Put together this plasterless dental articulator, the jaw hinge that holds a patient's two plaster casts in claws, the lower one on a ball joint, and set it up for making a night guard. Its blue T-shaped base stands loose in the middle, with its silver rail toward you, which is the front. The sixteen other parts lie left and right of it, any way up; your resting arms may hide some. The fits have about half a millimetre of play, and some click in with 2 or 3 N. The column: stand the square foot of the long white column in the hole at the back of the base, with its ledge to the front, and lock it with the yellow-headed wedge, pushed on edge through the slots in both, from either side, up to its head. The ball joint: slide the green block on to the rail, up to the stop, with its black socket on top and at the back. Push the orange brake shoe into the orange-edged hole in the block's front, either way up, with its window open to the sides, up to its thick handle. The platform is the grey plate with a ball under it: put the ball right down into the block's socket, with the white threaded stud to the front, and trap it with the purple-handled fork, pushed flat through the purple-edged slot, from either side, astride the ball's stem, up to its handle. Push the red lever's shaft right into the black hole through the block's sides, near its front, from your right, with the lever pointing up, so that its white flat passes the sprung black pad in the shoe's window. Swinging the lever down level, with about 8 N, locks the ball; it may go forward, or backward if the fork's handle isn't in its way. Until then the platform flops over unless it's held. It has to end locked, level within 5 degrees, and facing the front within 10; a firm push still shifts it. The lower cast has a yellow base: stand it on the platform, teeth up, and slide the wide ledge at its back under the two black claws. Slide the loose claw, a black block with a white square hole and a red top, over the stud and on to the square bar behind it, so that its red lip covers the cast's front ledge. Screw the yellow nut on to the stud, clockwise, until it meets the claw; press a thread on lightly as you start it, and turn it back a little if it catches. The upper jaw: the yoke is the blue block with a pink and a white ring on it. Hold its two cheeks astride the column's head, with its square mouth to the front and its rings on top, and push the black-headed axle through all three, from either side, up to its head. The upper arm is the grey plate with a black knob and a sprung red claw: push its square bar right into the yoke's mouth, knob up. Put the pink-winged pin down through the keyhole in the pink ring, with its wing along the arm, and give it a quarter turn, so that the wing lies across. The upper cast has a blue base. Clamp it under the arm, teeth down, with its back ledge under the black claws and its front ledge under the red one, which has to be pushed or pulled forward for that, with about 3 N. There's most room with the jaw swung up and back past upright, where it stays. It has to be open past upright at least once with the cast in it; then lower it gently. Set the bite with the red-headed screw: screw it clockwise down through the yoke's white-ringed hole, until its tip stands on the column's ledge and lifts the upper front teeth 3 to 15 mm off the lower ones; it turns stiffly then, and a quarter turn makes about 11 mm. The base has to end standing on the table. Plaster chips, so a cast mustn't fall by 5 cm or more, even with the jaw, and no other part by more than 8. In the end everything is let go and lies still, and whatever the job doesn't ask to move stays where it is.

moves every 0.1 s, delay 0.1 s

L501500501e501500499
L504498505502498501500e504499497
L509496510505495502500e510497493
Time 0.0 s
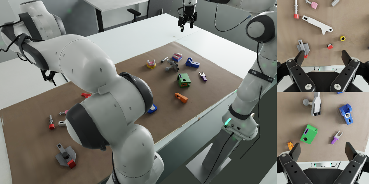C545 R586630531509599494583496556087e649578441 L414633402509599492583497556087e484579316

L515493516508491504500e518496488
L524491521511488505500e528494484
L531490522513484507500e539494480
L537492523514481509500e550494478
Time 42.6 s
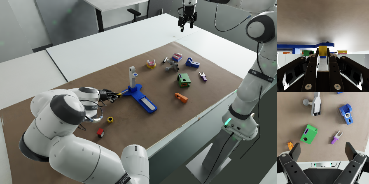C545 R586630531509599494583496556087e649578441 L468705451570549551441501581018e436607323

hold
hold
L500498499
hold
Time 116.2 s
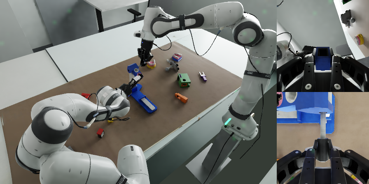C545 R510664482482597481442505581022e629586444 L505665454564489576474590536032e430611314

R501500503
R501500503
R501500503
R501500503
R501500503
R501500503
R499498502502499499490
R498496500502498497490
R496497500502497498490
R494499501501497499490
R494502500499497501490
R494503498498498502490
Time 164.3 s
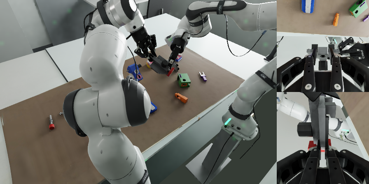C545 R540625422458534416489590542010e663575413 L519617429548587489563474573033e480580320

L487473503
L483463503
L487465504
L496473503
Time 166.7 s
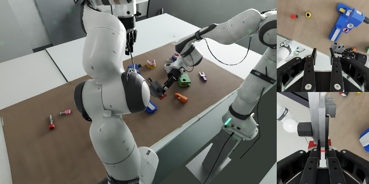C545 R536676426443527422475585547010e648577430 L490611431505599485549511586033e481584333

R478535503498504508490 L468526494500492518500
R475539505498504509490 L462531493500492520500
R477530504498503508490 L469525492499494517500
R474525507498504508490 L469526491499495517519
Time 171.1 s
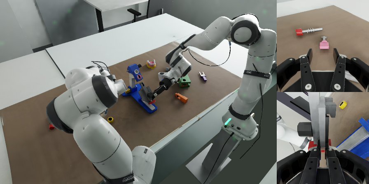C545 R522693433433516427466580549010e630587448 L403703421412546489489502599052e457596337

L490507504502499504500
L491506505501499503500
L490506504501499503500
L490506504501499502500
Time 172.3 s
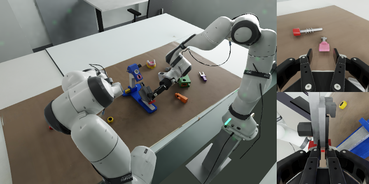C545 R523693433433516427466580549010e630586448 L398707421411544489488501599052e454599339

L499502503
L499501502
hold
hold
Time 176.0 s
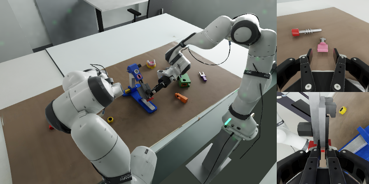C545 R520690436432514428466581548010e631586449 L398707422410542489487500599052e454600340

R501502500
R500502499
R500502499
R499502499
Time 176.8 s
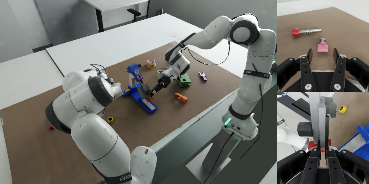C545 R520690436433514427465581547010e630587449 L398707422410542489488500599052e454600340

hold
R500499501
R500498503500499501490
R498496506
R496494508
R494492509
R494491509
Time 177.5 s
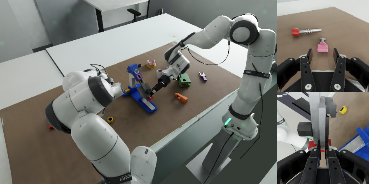C545 R520690438433514427464580548010e630587450 L398707422410542489488500599052e454600340

R494490509
R494490509
R495492508
R496494506
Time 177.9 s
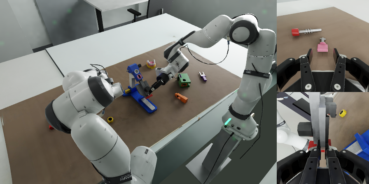C545 R518687440433514427464580548010e630587450 L398707422410542489488500599052e454600340

R497495505
R497494505
R497494505
R496493506
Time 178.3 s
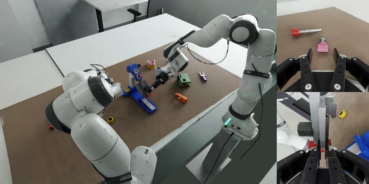C545 R517687441434514426464580547010e630587451 L398707422410542489488500599052e454600340

R496493506
R496493506
R496493505
R496494505
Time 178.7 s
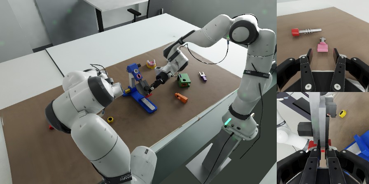C545 R518687441434514426464581547010e630587451 L398707422410542489488500599052e454600340

R496494505
R496494505
R496494505
R496495505
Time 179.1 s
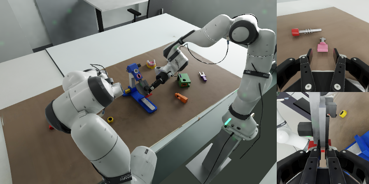C545 R518686441434514426464581547010e630587451 L398707422410542489488500599052e454600340

R496496504
R498498502
R500502497
R500502497
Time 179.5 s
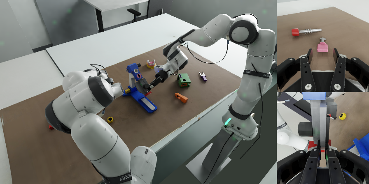C545 R516685443434513426464580547010e630587451 L398707422410542489488500599052e454600340

R500502497
R500502497
R500502497
R501502497
R501502498
R501502498
R501502499
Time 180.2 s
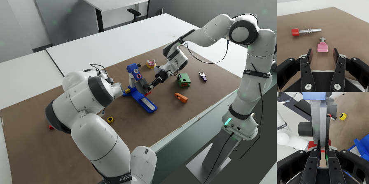C545 R516685443434513426464581547010e630588451 L398707422410542489488500599052e454600340

R502502499
R502502499
R502502499
R505492495495500495490
R507482492489500491490
R510472489484500487490
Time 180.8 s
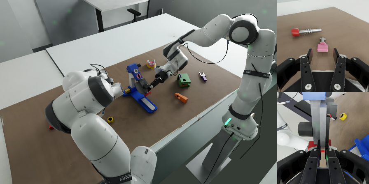C545 R516684442434512426465582545010e630587450 L398707422410542489488500599052e454600340

R511465488481500484490
R511460490480500483490
R511458491480501483490
R509457494480501484490
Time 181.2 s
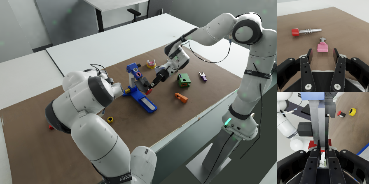C545 R518677439435508424475592531010e632585448 L398707422410542489488500599052e454600340

R508457496480501484490
R506462499483500486490
R505468501486500488490
R504475502489500491490
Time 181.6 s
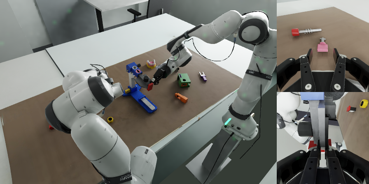C545 R519665437436502423492599510010e637582443 L398707422410542489488500599052e454600340

R504480502491501493490
R504484502493501495490
R504487503495501496490
R504490503497500497490
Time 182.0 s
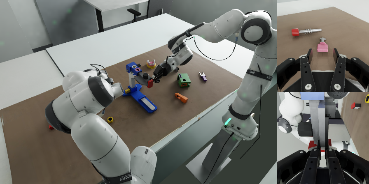C545 R519661436436500423498600502010e638581442 L398707422410542489488500599052e454600340

R504492503498500498490
R504493503
R504494503
R504494503
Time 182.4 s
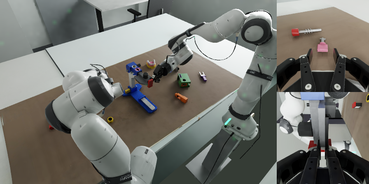C545 R519660436436499423499600500010e639581442 L398707422410542489488500599052e454600340

R504495503
R503497502
R503498501
R502500500
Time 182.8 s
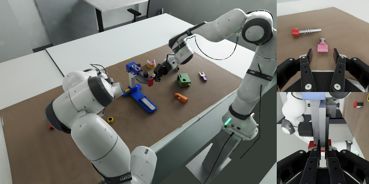C545 R520658437436499424500600499010e639581441 L397707422410542489488500599052e454600340

hold
hold
R500501499
R500501499
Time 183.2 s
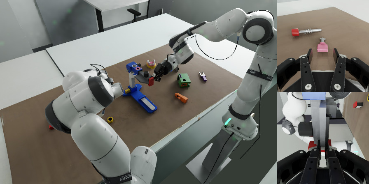C545 R520658437435499424500600499010e640581441 L397707422410542489488500599052e454600340

R500501499
R500501499
R500501499
R500501499
R500502499
R500502499 L493504499
R500502499 L487507498
R500502499 L487507498
R500502499 L485509499
R500502499 L485509501
L485510502
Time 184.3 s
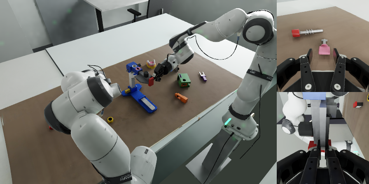C545 R520658437435499424500600499010e640581441 L394708420411543487486500599052e453600340

L487509504
L488510504
L489510505
L491509505
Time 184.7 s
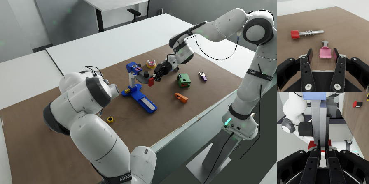C545 R520658437436499423500600499010e640581441 L391709419411543487486500599052e452601339

L490509505
L489509505
L490508505
L492508505
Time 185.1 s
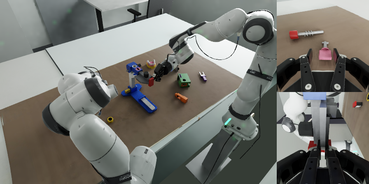C545 R520658437436500423500600500010e640581441 L389710419411543487486500599052e451601339

L494507506
L496506506
L497505506
L497505506
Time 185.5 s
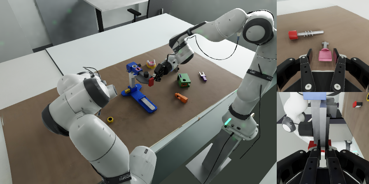C545 R520658437436500423500600500010e640581441 L388711419411543487486500599052e450602340

L497505505
L498505503
L498503501
hold
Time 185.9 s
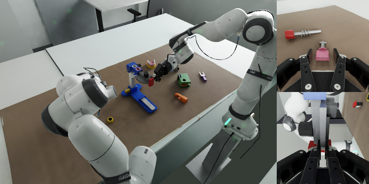C545 R520658437436500423500600500010e640581441 L388712420410543489488500599052e449603340

L500498499
L501497499
L501497499
L501497499
L501497499
L501497499
L501497499
L501497499
L501498499
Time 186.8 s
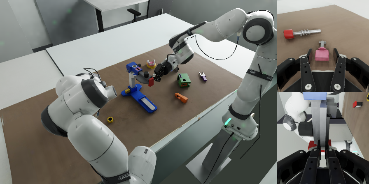C545 R520658437436500423500600500010e640581441 L387713421410543489488500599052e449604340

L501498499
L501499499
hold
L501499499500500500460
L501499499500500500460
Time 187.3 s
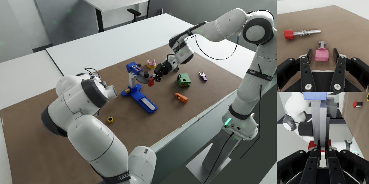C545 R520658437436500423500600500010e640581441 L387712421410543489488500599051e449604340

L501499499500500500460
L501499498500500500466
L501500498500500499470
L501500498500500499470
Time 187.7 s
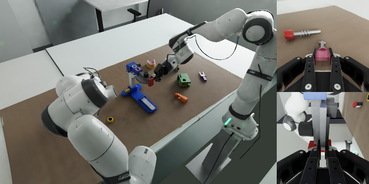C545 R520658437436499423500600500010e639581441 L387712421410542489488500599030e449604340

L501500498500500499470
L501501498
L501501499
hold
hold
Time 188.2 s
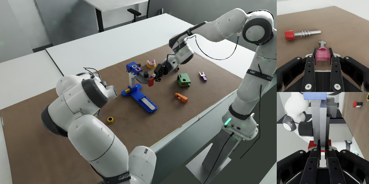C545 R520658437436499423500600500010e639581441 L387712421410542489488500599030e449603340

hold
hold
hold
hold
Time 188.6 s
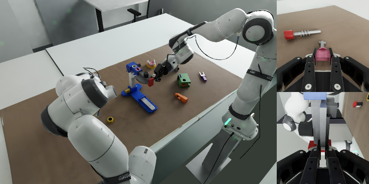C545 R520658437436499423500600500010e639581441 L387712421410543489488500599030e449603340

hold
hold
hold
hold
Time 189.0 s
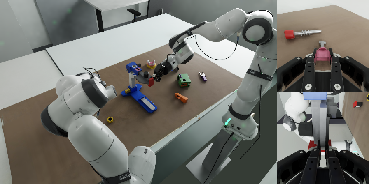C545 R520658437436499423500600500010e639581441 L388712420410543489488500599030e449603340

L500495500
L500490500
L500478500
L499467500
L492457511
L486451521499501499490
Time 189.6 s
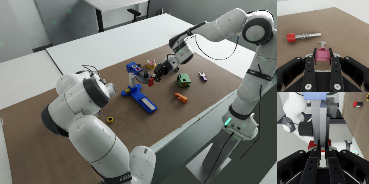C545 R520658437436499423500600500010e639581441 L388707421411543488487499599030e451600338

L487444533503500492490
L490441541507499486490
L499437544509499482490
L506436543510498481490
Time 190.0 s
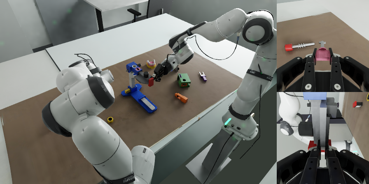C545 R520658437436499423500600500010e639581441 L387690429415551490486495599030e456595335

L518438540509498481490
L526442538509498481490
L534446535508498482490
L537448532508497482490
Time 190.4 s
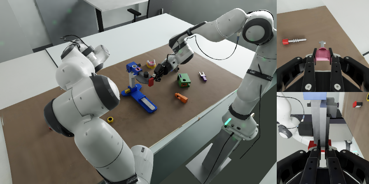C545 R520658437436499423500600500010e639581441 L395670442427568495481487597030e460591332

L540450527506496483490
L542451524506496483490
L546453523505495483490
L549455522505495482490
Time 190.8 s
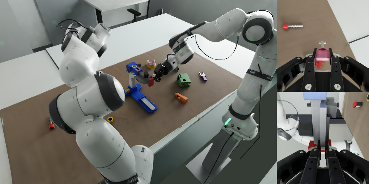C545 R520658437436499423500600500010e639581441 L410654450440580500476482595030e464590333

L551457522504495482490
L552459522504496482490
L545467520503496483490
L539476518503496483490
